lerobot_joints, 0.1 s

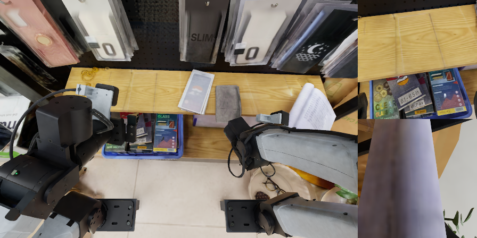R joints 20 87 24 -44 75 33, 184 -336 525, 26 -93 -25, -18 -30 94, 25. L joints -19 41 27 -27 -7 -6, 247 167 581, 75 -13 -65, -17 -98 0, 98. Camera 53 3 1000, 40 1 -92, 1 -100 0
{"right_j1.pos": 20.1, "right_j2.pos": 87.5, "right_j3.pos": 24.0, "right_j4.pos": -44.4, "right_j5.pos": 75.1, "right_j6.pos": 33.2, "right_grip.pos": 25, "left_j1.pos": -18.9, "left_j2.pos": 40.6, "left_j3.pos": 27.1, "left_j4.pos": -27.3, "left_j5.pos": -6.6, "left_j6.pos": -5.8, "left_grip.pos": 100}

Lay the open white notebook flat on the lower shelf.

{"right_j1.pos": 21.3, "right_j2.pos": 91.2, "right_j3.pos": 27.0, "right_j4.pos": -54.6, "right_j5.pos": 75.2, "right_j6.pos": 43.1, "right_grip.pos": 15, "left_j1.pos": -18.9, "left_j2.pos": 40.6, "left_j3.pos": 27.1, "left_j4.pos": -27.3, "left_j5.pos": -6.6, "left_j6.pos": -5.8, "left_grip.pos": 100}
